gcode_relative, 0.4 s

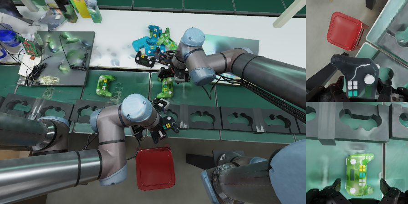R 441 -92 93, -3 16 -99, 5 99 16, 88. L 186 -39 112, -3 -29 -96, 89 44 -16, 72. Camera 85 0 757, 33 0 -94, 0 -100 0

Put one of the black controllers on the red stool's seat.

T2 G91 G1 X-34.7 Y-5.7 Z-12.9 A-0.5 B0.0 C-1.2 S31.8
